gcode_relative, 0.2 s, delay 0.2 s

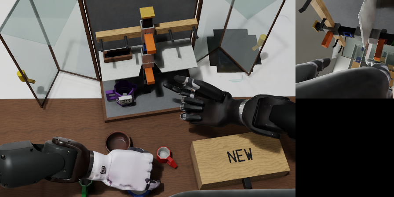R 489 2 189, 48 77 42, 30 30 -90, 61, tips -26 80 166, -27 160 171, -36 102 114, -47 103 106, -63 105 95. L 329 82 47, 30 -7 -95, -35 -94 -5, 79, tips 14 89 156, 11 183 151, 27 113 100, 43 111 100, 65 111 101. Camera 97 54 858, 46 0 -89, 1 -100 0

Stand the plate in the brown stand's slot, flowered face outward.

T1 G91 G1 X0.0 Y0.0 Z0.0 A0.0 B0.0 C0.0 S65.4
T2 G91 G1 X-5.1 Y0.1 Z-1.8 A0.5 B2.5 C-0.4 S85.0
